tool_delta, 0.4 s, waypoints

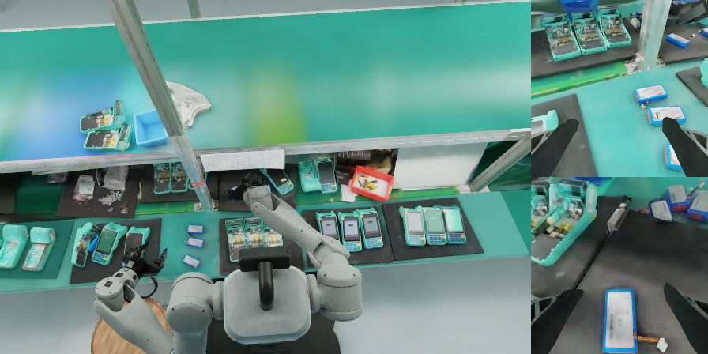R -148 1253 647, -44 67 60, 88 18 44, 82. L -443 1196 355, 24 58 78, 96 -2 -29, 82. Camera 1327, -2 88 48, 100 2 0

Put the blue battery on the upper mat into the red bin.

R485489511488495485500
